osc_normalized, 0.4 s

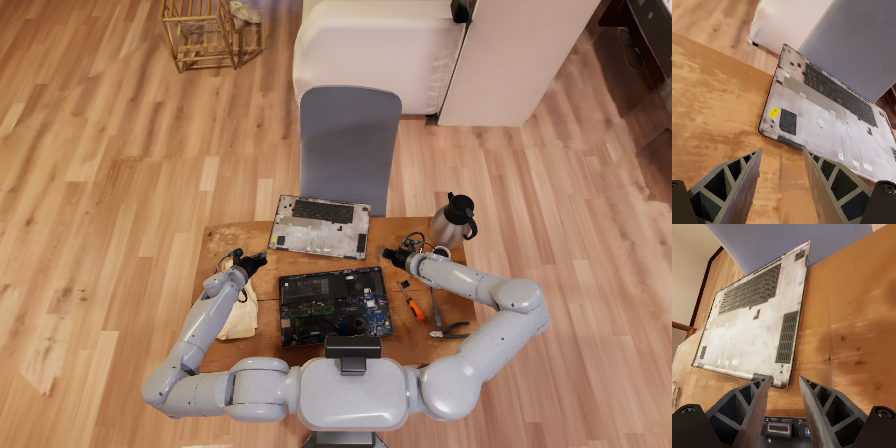R 492 -129 82, 52 57 -64, 3 -76 -65, 21. L 483 301 78, 74 -32 -59, 4 -86 51, 31. Camera -82 29 1374, 47 1 -88, 0 -100 -1

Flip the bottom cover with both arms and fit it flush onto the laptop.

[0.103, 0.127, -0.124, 0.160, 0.124, -0.020, 0.51, 0.231, 0.001, -0.120, -0.047, 0.021, -0.139, 0.26]
